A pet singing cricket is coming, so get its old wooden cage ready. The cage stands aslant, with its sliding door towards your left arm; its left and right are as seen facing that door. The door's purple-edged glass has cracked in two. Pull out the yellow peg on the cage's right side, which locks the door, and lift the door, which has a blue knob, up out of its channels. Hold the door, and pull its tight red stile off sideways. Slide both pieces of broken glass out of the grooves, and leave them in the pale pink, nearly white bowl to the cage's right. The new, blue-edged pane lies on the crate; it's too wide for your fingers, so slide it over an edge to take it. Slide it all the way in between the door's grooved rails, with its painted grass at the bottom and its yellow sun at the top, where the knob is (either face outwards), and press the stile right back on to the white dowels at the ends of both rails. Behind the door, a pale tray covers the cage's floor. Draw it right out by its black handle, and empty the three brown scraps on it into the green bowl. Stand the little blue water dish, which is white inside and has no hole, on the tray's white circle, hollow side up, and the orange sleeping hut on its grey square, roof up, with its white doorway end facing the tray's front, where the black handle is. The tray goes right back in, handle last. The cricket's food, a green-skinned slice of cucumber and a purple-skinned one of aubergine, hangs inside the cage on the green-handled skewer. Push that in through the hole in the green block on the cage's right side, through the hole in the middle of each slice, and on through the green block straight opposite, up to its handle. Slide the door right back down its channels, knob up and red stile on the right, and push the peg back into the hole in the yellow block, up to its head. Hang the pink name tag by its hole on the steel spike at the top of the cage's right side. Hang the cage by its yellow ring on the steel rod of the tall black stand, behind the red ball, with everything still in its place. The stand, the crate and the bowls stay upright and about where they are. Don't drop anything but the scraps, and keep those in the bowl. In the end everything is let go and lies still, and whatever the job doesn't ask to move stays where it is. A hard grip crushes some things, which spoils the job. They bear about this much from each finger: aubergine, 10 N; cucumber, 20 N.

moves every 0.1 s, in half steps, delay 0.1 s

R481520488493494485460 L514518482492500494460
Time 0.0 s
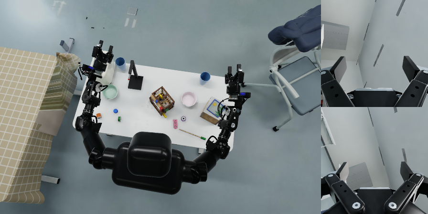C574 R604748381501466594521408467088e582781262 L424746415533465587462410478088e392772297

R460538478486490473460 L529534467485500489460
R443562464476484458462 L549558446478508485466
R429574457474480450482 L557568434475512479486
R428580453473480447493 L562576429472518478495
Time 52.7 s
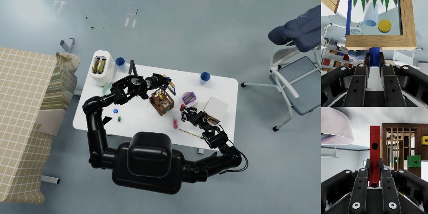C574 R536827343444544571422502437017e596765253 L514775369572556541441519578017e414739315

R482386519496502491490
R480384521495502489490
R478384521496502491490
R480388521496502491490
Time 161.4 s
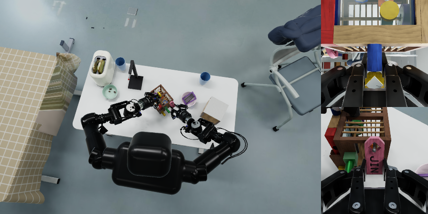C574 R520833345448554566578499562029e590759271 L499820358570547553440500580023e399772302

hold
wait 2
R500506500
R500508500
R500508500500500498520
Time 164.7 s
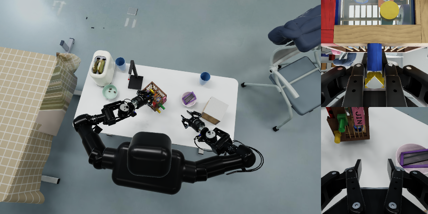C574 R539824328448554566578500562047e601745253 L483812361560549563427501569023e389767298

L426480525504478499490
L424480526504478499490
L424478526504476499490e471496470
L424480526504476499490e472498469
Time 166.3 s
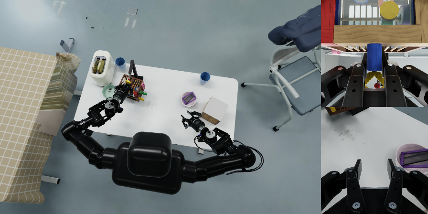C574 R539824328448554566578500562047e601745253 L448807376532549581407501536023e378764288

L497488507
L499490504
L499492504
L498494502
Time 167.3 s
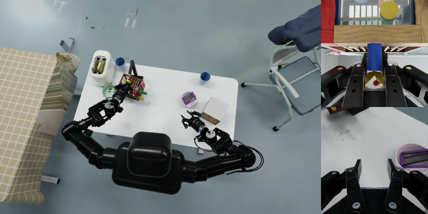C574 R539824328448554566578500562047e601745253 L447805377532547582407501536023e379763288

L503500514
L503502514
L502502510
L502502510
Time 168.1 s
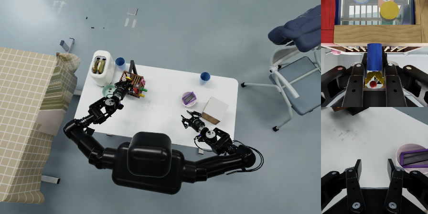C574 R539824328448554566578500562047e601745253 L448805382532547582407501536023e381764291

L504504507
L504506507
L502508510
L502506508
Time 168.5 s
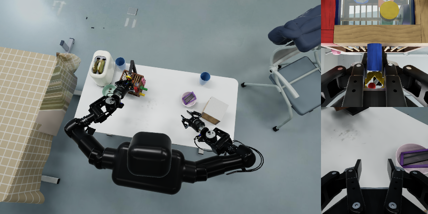C574 R539824328448554566578500562047e601745253 L448805384532547582407501536023e382765292

L504508507e509514502
L504512509e511516504
L501512506
L500510500
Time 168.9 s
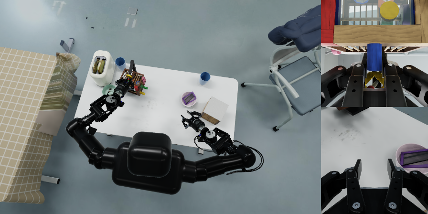C574 R539824328448554566578500562047e601745253 L449806386532547582407501536023e383766293

L500506498
L500506498
L500506498
L500504498
hold
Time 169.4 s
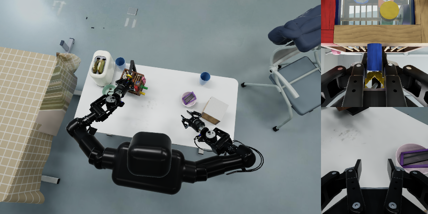C574 R539824328448554566578500562047e601745253 L449806386532547582407501536023e383766293

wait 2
L500504498
L500508498
L502508500
L502508500498500500490
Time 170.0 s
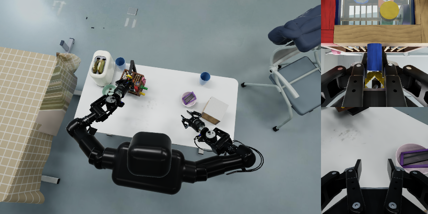C574 R539824328448554566578500562047e601745253 L449807385532548582407501536023e383767292

L500508500
L500510500
L498510498
L497510497
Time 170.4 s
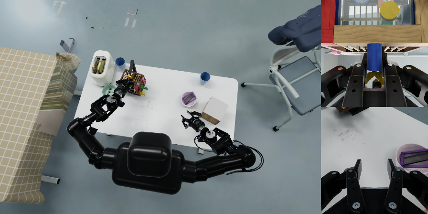C574 R539824328448554566578500562047e601745253 L449808386532547582407501536023e384767293

L497510497
L497510497
L497510497
L497508497
L497508497
L500500500500500500490
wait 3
L500500500500500500527
L500500500500500500527
L500500500500500500520
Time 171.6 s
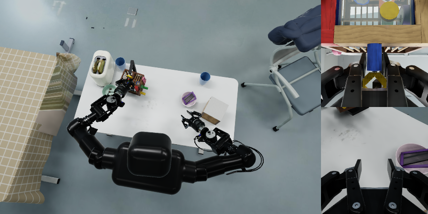C574 R539824328448554566578500562047e601745253 L449808386532547582407501536045e383767292

hold
L492494481
L485488460
L480484447
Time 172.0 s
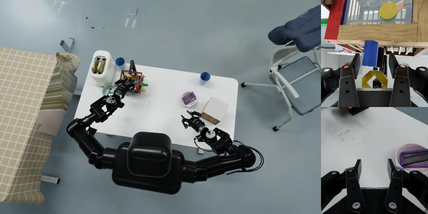C574 R539824328448554566578500562047e601745253 L448807382532547582407501536049e381766290

L479484443
L476484442
L478484441
L482480438
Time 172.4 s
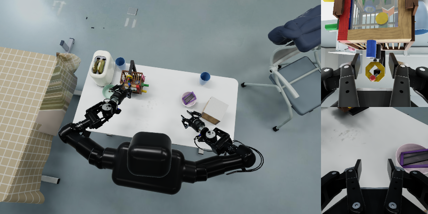C574 R539824328448554566578500562047e601745253 L443803369532547582407501536049e374761282

L487478433e472478457
L491482445e479484464
L494488456
L495492479
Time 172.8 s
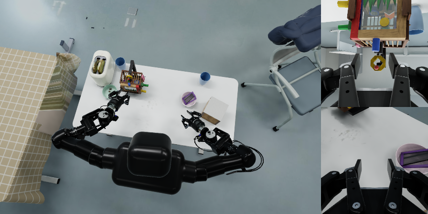C574 R539824328448554566578500562047e601745253 L442800359532547582407501536049e370757277

L499496494
hold
hold
hold
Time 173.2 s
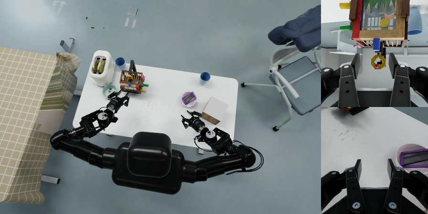C574 R539824328448554566578500562047e601745253 L441800359532548582407501536049e369756276

hold
hold
hold
hold
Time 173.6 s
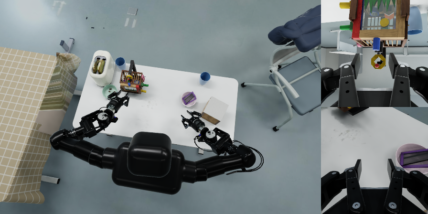C574 R539824328448554566578500562047e601745253 L441799359532547582407501536049e369756276

hold
hold
hold
hold
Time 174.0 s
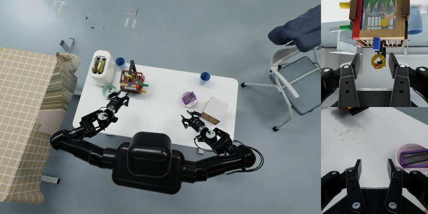C574 R539824328448554566578500562047e601745253 L441799359532547582407501536049e369756276

hold
hold
hold
hold
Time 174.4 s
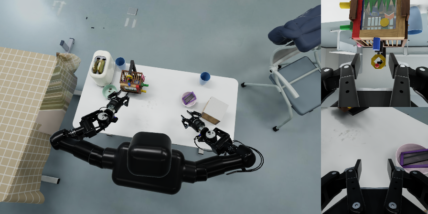C574 R539824328448554566578500562047e601745253 L441799359532547582407501536049e369756276

done
